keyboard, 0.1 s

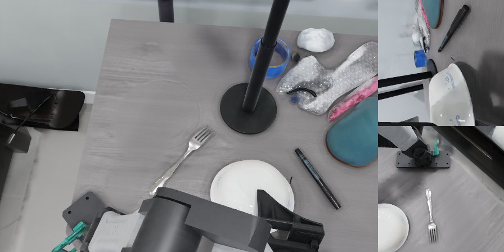R 118 728 161, 15 42 90, -6 91 -41, 74. Camera 791, 0 92 40, 100 0 0

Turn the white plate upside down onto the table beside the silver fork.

> a1 f2 s8 k1 x1
